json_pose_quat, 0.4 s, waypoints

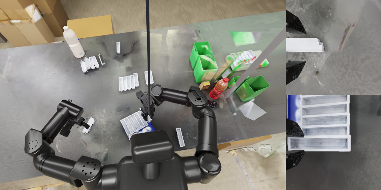R 384 -35 98, -11 -5 -99, 40 -92 0, 27. L 376 449 76, 0 0 -100, 47 88 0, 59. Camera -26 19 1268, 46 -2 -89, -9 -100 -2
{"right": {"position": [0.384, -0.035, 0.098], "rotation": [0.011, 0.977, 0.205, -0.059], "gripper": 0.027}, "left": {"position": [0.376, 0.449, 0.076], "rotation": [0.000, -0.242, -0.970, 0.000], "gripper": 0.059}}

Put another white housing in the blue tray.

{"right": {"position": [0.381, -0.032, 0.065], "rotation": [0.011, 0.977, 0.205, -0.062], "gripper": 0.001}, "left": {"gripper": 0.060}}
